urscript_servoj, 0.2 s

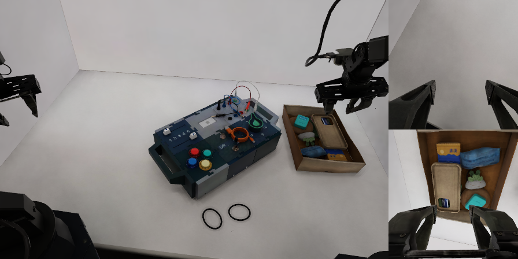R joints -2 12 19 -13 44 1, 438 -329 152, 25 -15 -96, -7 98 -17, 48. L joints 36 -4 35 -1 48 -1, 271 479 180, 14 9 -99, 57 -82 1, 59. Camera -95 -9 586, 68 10 -72, 14 -99 0
servoj([-0.0300, 0.2069, 0.3359, -0.2276, 0.7603, 0.0196]) # right
rq_move(82) # right
servoj([0.6256, -0.0671, 0.6191, -0.0163, 0.8408, -0.0225]) # left
rq_move(41) # left

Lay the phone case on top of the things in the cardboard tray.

servoj([-0.0198, 0.1922, 0.3507, -0.2320, 0.7642, 0.0209]) # right
rq_move(77) # right
rq_move(42) # left
